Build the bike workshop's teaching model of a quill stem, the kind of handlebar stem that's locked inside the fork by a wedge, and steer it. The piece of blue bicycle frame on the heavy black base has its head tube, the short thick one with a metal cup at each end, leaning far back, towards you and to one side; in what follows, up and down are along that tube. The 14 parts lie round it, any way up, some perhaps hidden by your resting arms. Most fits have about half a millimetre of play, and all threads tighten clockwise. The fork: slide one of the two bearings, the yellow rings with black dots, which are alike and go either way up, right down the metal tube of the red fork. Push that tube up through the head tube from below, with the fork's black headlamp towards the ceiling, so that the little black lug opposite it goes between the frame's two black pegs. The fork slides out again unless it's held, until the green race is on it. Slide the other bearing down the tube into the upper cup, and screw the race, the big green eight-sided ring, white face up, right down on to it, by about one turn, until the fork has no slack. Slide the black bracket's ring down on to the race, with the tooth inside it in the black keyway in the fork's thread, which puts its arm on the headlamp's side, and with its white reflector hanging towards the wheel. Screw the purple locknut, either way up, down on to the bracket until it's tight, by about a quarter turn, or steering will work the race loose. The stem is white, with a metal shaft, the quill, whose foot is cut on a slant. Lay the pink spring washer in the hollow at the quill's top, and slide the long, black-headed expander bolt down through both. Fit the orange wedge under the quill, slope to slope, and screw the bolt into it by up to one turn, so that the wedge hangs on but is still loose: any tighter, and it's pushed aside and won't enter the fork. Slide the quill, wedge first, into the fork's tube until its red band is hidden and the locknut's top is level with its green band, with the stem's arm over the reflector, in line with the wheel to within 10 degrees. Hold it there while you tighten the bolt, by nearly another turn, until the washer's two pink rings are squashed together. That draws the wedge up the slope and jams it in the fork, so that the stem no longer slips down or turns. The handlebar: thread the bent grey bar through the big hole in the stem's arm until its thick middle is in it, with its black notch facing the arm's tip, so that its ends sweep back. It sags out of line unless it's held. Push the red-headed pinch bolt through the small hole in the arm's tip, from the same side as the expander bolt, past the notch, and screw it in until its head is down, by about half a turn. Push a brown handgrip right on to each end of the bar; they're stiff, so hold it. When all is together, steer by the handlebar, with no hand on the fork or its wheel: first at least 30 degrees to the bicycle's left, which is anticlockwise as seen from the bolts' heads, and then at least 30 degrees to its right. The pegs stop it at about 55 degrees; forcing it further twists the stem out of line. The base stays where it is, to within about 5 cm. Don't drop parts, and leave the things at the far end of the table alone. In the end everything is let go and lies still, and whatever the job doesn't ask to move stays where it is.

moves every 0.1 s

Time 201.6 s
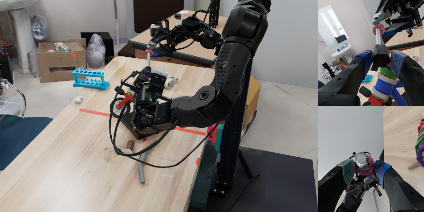C533 R488615516422520440507597524025e575628532 L489620489502475597588547510024e532605418

R501501492
R501501493e504500503
R501502492e504500504
R501502493
R501501493
